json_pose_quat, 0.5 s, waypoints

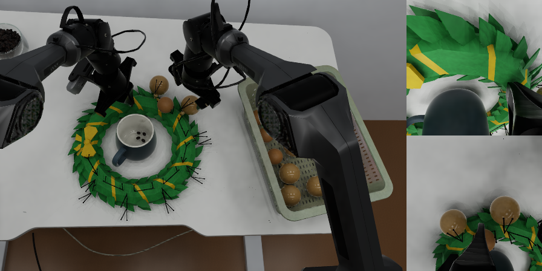R 447 -86 100, 9 2 -100, -79 -61 -9, 68. L 454 59 45, 1 -32 -95, 87 -47 17, 0. Camera 5 0 850, 41 -13 -90, -5 -99 12
{"right": {"position": [0.447, -0.086, 0.100], "rotation": [0.029, -0.896, 0.442, -0.039], "gripper": 0.068}, "left": {"position": [0.454, 0.059, 0.045], "rotation": [0.145, 0.853, 0.496, -0.078], "gripper": 0.000}}

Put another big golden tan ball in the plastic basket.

{"right": {"position": [0.446, -0.092, 0.043], "rotation": [0.027, -0.895, 0.444, -0.038], "gripper": 0.069}, "left": {"position": [0.448, 0.062, 0.029], "rotation": [0.137, 0.854, 0.496, -0.079]}}
